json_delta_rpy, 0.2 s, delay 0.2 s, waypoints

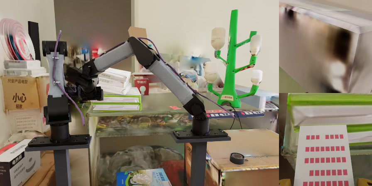R 330 169 98, 82 -10 -56, -9 -100 5, 45. L 473 213 115, 52 -85 -8, -85 -53 3, 0. Camera -711 61 315, 98 -12 -18, -12 -99 0

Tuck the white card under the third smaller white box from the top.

{"right": {"position": {"x": 7.6, "y": -0.5, "z": 19.3}, "rotation": {"roll": 1.7, "pitch": -4.2, "yaw": -1.8}, "grip": 0.45}, "left": {"position": {"x": 2.1, "y": 3.0, "z": -3.9}, "rotation": {"roll": 0.1, "pitch": 0.9, "yaw": 0.6}}}
